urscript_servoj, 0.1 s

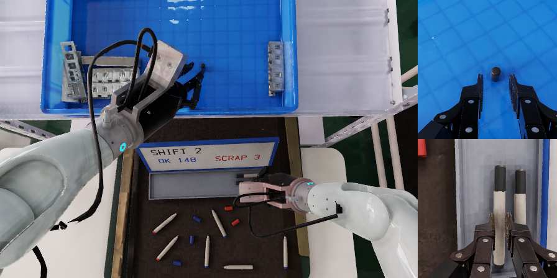R joints 90 -80 -98 25 -67 -50 -1, 501 -71 78, 14 33 -93, 98 7 18, 10. L joints -105 60 88 -67 115 31 -107, 719 89 360, 73 -36 -58, -50 -86 -8, 24. Camera 452 25 871, 22 6 -97, 5 -100 -5
servoj([1.5696, -1.3931, -1.7110, 0.4295, -1.1712, -0.8712, -0.0123]) # right
rq_move(229) # right
servoj([-1.8375, 1.0510, 1.5361, -1.1692, 2.0024, 0.5485, -1.8623]) # left
rq_move(192) # left

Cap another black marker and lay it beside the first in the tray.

servoj([1.5743, -1.3933, -1.7224, 0.4435, -1.1818, -0.8672, 0.0104]) # right
rq_move(192) # right
rq_move(193) # left
